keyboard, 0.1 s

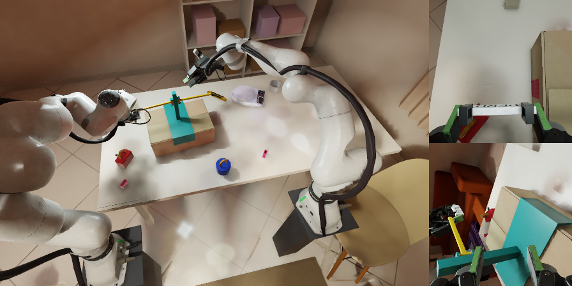R -141 813 981, -80 50 -34, 34 83 44, 50. L -430 856 743, -20 87 44, 94 4 35, 75. Camera 1084, 0 81 59, 100 0 0

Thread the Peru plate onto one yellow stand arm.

L> d3 w1 x40
